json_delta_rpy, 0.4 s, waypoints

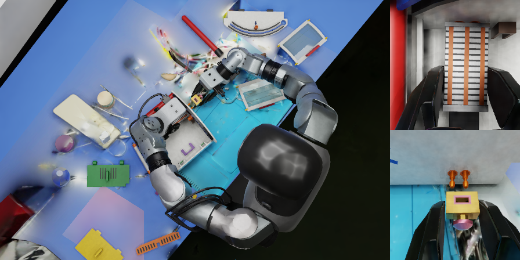R 290 -107 33, 24 84 -49, 96 -29 -2, 28. L 316 -14 33, -15 -49 -86, -95 30 -1, 38. Camera 130 154 1206, 10 -15 -98, -84 -55 0

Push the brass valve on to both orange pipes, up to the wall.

{"right": {"position": {"x": 1.6, "y": 1.3, "z": 0.3}, "rotation": {"roll": 0.0, "pitch": -0.4, "yaw": 0.1}, "grip": 0.00}, "left": {"position": {"x": 0.3, "y": 0.1, "z": 0.1}, "rotation": {"roll": 0.0, "pitch": -0.1, "yaw": -0.1}, "grip": 0.00}}
